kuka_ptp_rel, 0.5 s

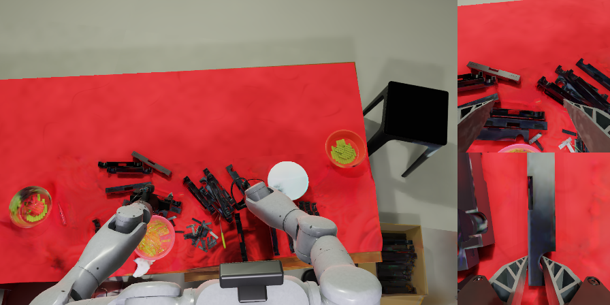R joints -58 -86 10 -31 62 31 -9, 376 -46 21, 20 10 -97, 45 -89 0, 14. L joints 96 -26 -54 -100 -63 19 11, 375 281 223, 58 -19 -79, -27 -96 4, 83. Camera 49 30 1524, 34 0 -94, -6 -100 -1

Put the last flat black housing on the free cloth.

R: PTP_REL {A1 0.00, A2 0.29, A3 0.16, A4 -0.51, A5 0.25, A6 0.33, A7 -0.29}
R: GRIP(0.0)
